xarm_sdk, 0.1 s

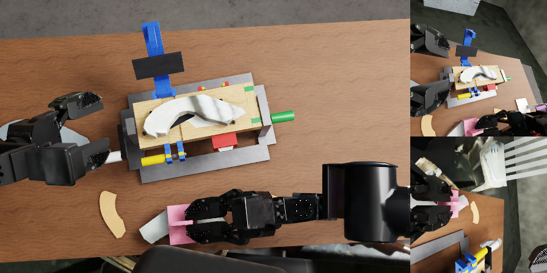R 195 22 299, -4 82 -57, 100 4 0, 7. L 358 159 455, 39 -55 -74, -90 -7 -43, 49. Camera 163 0 1266, 20 -1 -98, -6 -100 0
right.set_servo_cartesian([194.9, 22.2, 299.4, -179.8, -55.0, 92.2])
right.set_gripper_position(72)
left.set_servo_cartesian([358.0, 159.1, 455.1, -149.8, -31.4, -102.5])
left.set_gripper_position(507)

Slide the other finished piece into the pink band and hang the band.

right.set_servo_cartesian([195.2, 22.4, 299.7, -179.8, -54.9, 92.3])
right.set_gripper_position(38)
left.set_servo_cartesian([370.2, 158.0, 438.8, -155.8, -30.5, -98.0])
left.set_gripper_position(512)
